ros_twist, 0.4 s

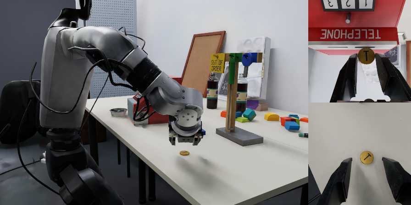R 228 -293 36, 33 61 -72, 87 -49 -1, 46. L 320 96 196, 70 -9 -71, 15 99 1, 25. Camera -95 -803 259, 42 89 -19, 91 -42 -1

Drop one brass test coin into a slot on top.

right_twist: {linear: {x: 0.000, y: 0.000, z: 0.000}, angular: {x: 0.00, y: 0.00, z: 0.00}}
right_gripper: {position: 0.046}
left_twist: {linear: {x: 0.006, y: 0.000, z: -0.011}, angular: {x: 0.00, y: 0.00, z: 0.00}}
left_gripper: {position: 0.020}
